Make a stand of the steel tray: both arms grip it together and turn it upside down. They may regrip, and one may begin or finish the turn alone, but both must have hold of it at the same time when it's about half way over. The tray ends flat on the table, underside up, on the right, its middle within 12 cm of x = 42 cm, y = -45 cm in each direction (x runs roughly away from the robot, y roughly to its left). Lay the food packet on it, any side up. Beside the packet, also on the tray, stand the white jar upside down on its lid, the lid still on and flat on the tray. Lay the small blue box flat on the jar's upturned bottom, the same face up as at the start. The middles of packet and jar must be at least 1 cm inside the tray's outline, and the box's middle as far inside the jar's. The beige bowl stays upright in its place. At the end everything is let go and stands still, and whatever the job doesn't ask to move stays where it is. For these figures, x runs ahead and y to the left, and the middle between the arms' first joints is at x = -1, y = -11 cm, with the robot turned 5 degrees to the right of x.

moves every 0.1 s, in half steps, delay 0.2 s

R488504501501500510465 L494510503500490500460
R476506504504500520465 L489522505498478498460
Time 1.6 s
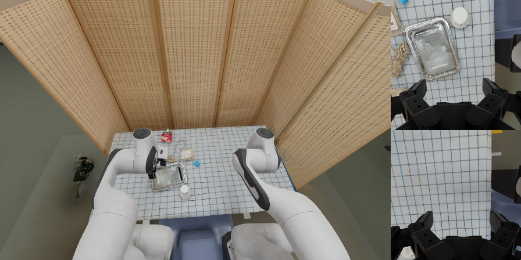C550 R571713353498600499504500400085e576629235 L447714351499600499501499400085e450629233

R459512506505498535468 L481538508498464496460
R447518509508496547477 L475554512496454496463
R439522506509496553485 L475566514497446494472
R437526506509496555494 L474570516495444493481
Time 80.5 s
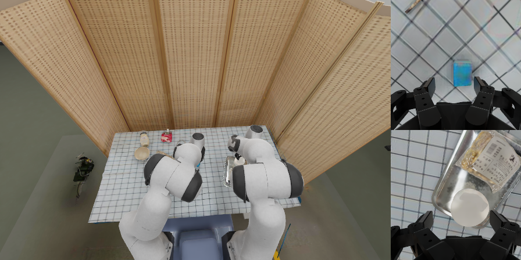C550 R592756397503600502405503470085e563628302 L505781396499600498562502579060e482641312

R553470423497506508500 L508530527
R551468426499504508500 L508528527
R549466428501504510500 L506526525
R553462429501506512500 L506526525
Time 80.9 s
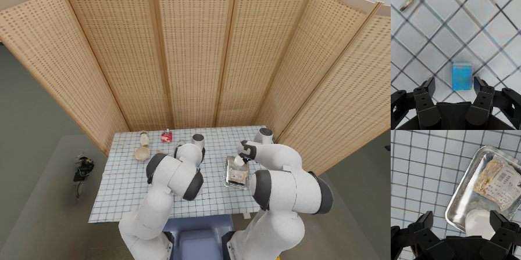C550 R603753386505600499405505470085e578624291 L505783396499600498562502579060e483643313

R561460431501506510500 L506524525
R564458434501506508500e581512389 L506522525
R562460439502506504500 L506520525
R555464445502506502500 L506518525
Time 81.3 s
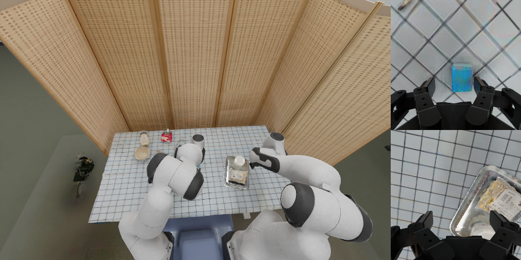C550 R612750376500600500405500470085e595624278 L505784397499600498562502579060e484644314

R549470450 L506518521
R538476461 L505514514
R535478467 L503508506
R533480469
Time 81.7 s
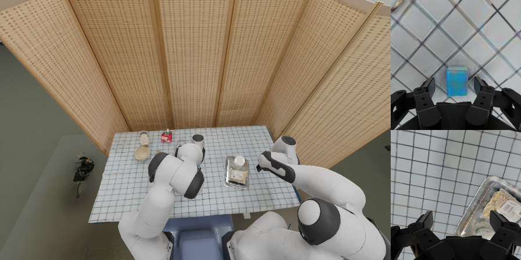C550 R618746369498600502404499471085e601625267 L506787399500600499563501578060e484646316

R533482471496502496500 L500496500
R533484471496502496500 L500494498
R533484473496502496500 L498494498
R535484473496502496500 L498494496
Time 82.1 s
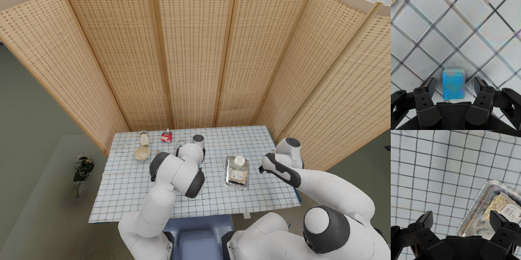C550 R620745367498600502404499471085e603626263 L506787400500600500563500578060e485647317

R535484473496502496500 L498496496
R532486475496502496500 L498496496
R528486478496502496500 L498496496
R524488482496502496500 L498496496
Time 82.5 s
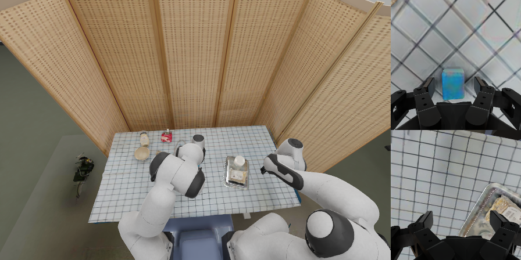C550 R622744365498600502404499471085e603627261 L506787400500600500563500578060e485647317

R522490484496502496500 L498496496
R522490484494502495500 L498496496
R522490484494502495500 L498496496
R519490488496502496500 L497496494
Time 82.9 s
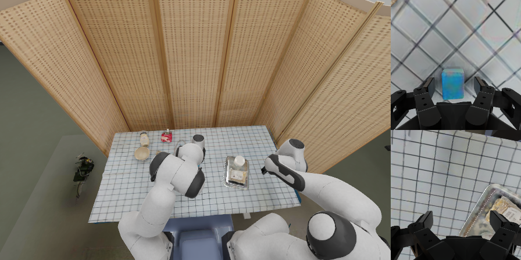C550 R622744365498600502404499471085e604627260 L506787400500600500563500578060e485646316

R515490493 L497498494
R510492499 L496500496
R504496502
hold
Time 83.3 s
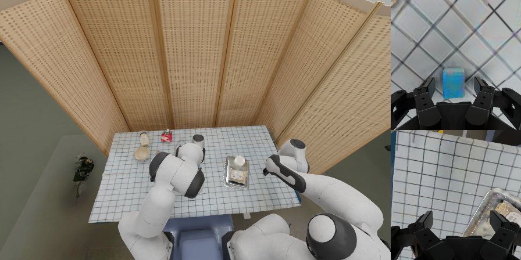C550 R625743363500600500404500471085e603627258 L506786400500600500563500578060e485646316

hold
hold
hold
L500500500500498500460
L500500500500498500460
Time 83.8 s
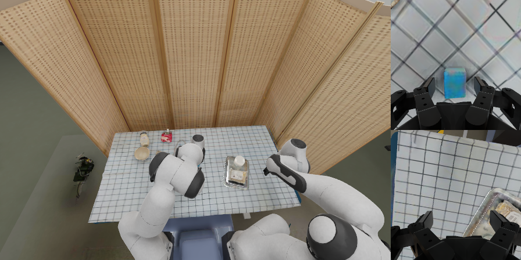C550 R625742363500600500404500471085e603627258 L506787399500600499563500578060e485646316

L500500500500498500460
L500500500500498500460
L500500500500500500462
L500500500500500500470
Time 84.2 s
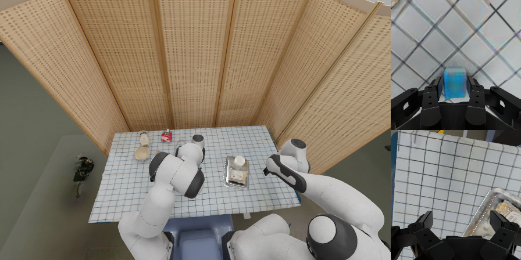C550 R625742363500600500404500471085e603627258 L506786399500600499563500578030e484646316

L500500500500500500470
L500500500500500500470
hold
hold
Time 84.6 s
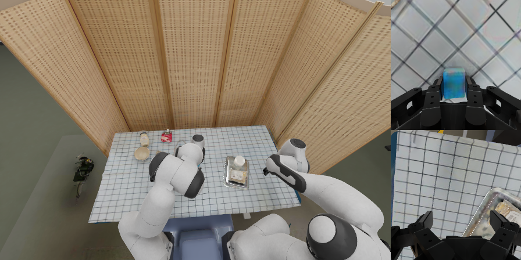C550 R624743363500600500404500472085e603627258 L506786400500600499563500578030e484646316

hold
hold
L504468500
L506434501
L534424499
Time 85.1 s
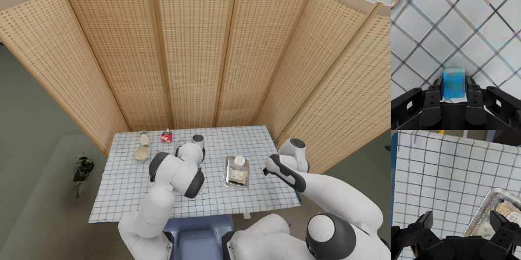C550 R625743363500600500404500472085e603627259 L506786400500600500563500578030e484645315

L559426493
L579438491
L569460492499500506490
L571470496499500508490
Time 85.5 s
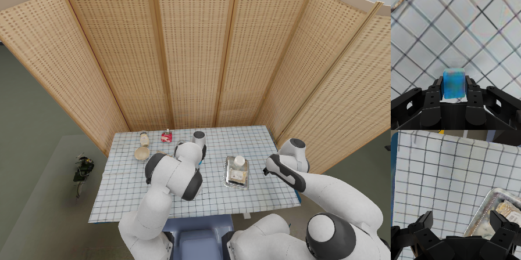C550 R625743363500600500404500472085e603627259 L514775400503600500563498578030e483642312

L572474501499500508490
L580472505499500508490
L566476508499500508490
L570478508499500508490
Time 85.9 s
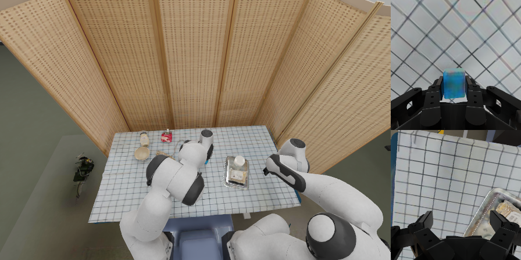C550 R625743363500600500404500472085e603627259 L524771398503600500563498578030e485641309

L575480509499500508490
L585478510499500508490
L573486511499502508490
L575486513499502508490
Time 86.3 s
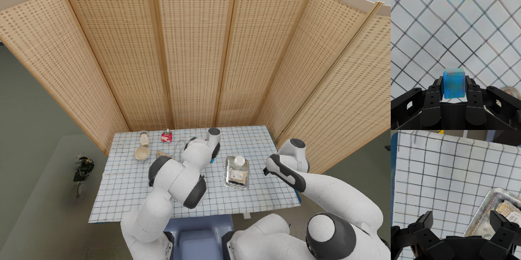C550 R625743363500600500404500472085e603627259 L535765398504600500563498578030e487641308

L579486513499500510490
L587482514501500510490
L575488515501500510490
L579486513501500508490
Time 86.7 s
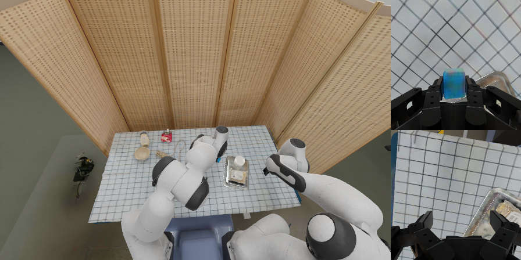C550 R625743363500600500404500472085e603627259 L546761398504600499564498577030e490643308

L581486514501500508490
L587482514501500510490
L573488515501500510490
L577488513503500510490
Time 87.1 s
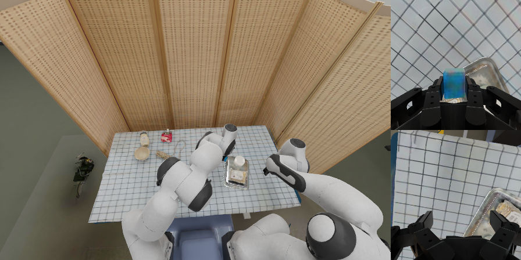C550 R625743363500600500404500472085e603627259 L557757397504600499564498577030e493646308

L581488514503500510490
L589484514503500508490
L577488515501500508490
L581492516503500508490e551568517
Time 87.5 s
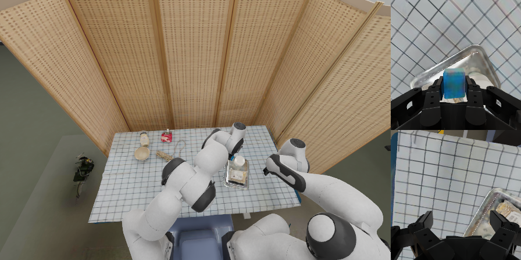C550 R625743363500600500404500472085e603627259 L568752397504600499565499576030e497649309

L585498516503498510490e554578521
L591500514503498508490
L573526515503498508490
L549548515503498508490
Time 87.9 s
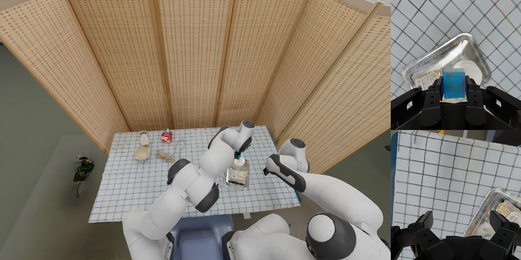C550 R625743363500600500404500472085e603627259 L579749397503600499565499576030e501655310

L527562513501498508490
L515562511501498506490
L511546511
L513534511
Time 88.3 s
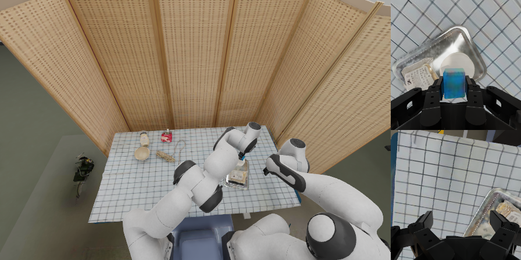C550 R625743363500600500404500472085e603627259 L584755397501600499566500575030e505661312

L515528513
L517526514
L517530514
L517532514
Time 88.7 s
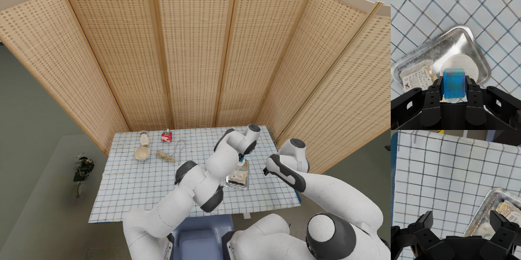C550 R625743363500600500404500472085e603627259 L584759397500600498566501575030e506663313

L517534514
L517528512
L517522512
L517516512
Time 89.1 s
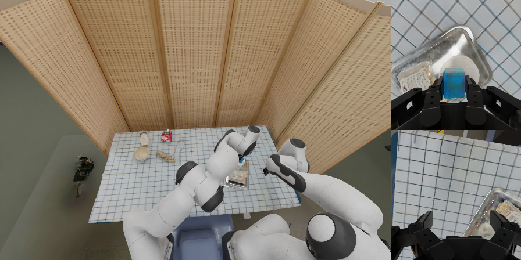C550 R625743363500600500404500472085e603627259 L583761398500600498566502575030e506664313

L517512512
L517512512
L515512509
L511510507
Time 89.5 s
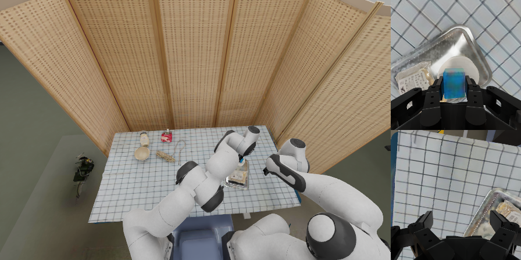C550 R625743363500600500404500472085e603627259 L584762398500600499565501576030e507665313

L506508505
L504502502
hold
hold
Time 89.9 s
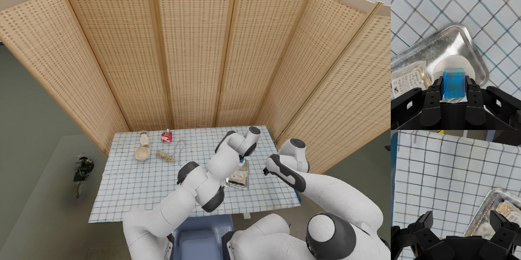C550 R625743363500600500404500472085e603627259 L586763399500600500565500576030e508667314

L496500500
L496500498
L496500498
L496500498
L496500498
L496500498
L496500498
L496500498498500502520
L496500498498500502520
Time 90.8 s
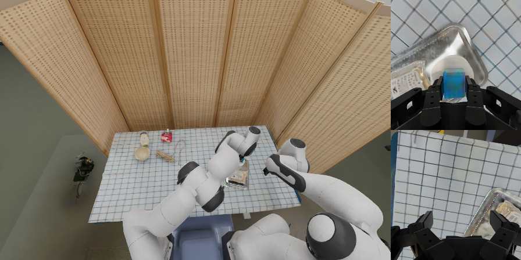C550 R625743363500600500404500472085e603627259 L586763399500600500565500576030e508668314

L498500496498500502520
L498500496498500502513
L500498496500500500505
L500496496
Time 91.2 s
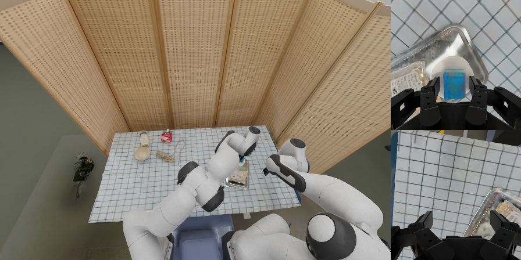C550 R625743363500600500404500472085e603627259 L586764400500600500564500576050e508668314

L500496496
L500496498
L500496498
L498496498
L498496498
L498496498
L498472498
L498446498
L491414491500500502535
L482390482500500502535
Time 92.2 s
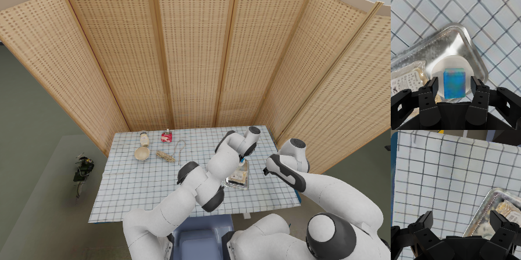C550 R625743363500600500404500472085e603627259 L586760399501600500565499576052e507665313

L457390464500500502532
L435400446502500504523
L412416428501500506514
L403424417499500508505
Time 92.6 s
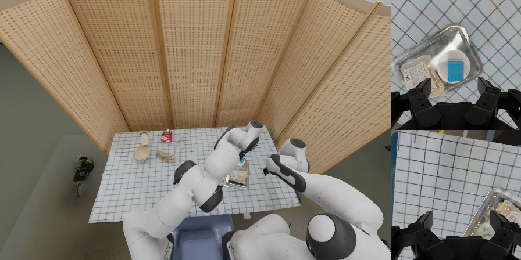C550 R625743363500600500404500472085e603627259 L584744396503600499564499577082e502656309

L409438423
L418448432
L440470454
L460488474
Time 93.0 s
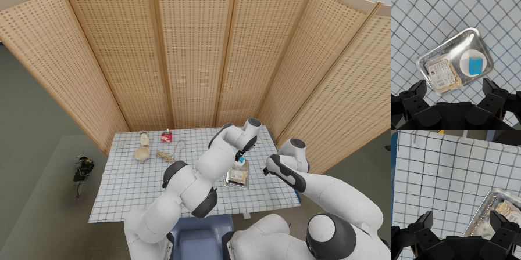C550 R625743363500600500404500472085e603627259 L574734387501600498564501577085e496644302

L475502490506500503500
L484508501508500503500
L489510507508502503500
L493506509508502503500
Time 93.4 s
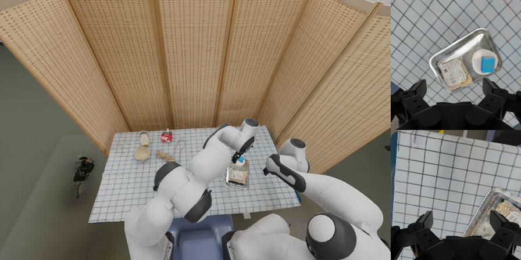C550 R625743363500600500404500472085e603627259 L570732382501600496564502577085e491639299

L495502508506500501500
L497498506
L498498504
hold
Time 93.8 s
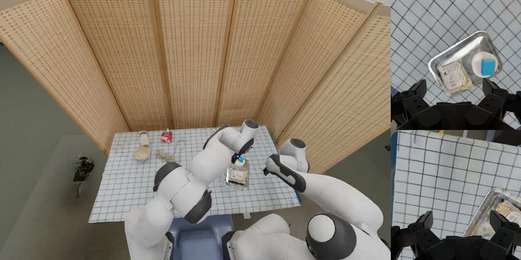C550 R625743363500600500404500472085e603627259 L570733383500600499565501576085e491639298

hold
hold
hold
hold
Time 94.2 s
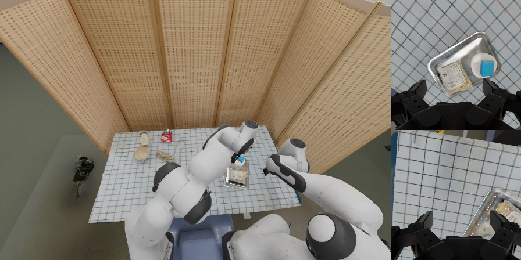C550 R625743363500600500404500472085e603627259 L569733384500600500564500576085e491638298

hold
hold
hold
hold
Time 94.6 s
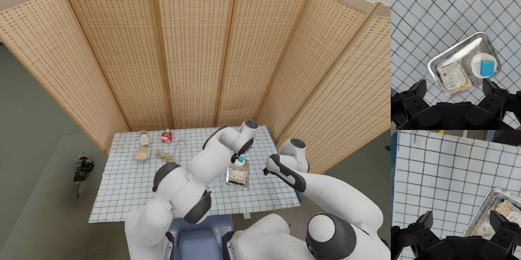C550 R625743363500600500404500472085e603627259 L569733384500600500564500576085e491638298

hold
hold
hold
hold
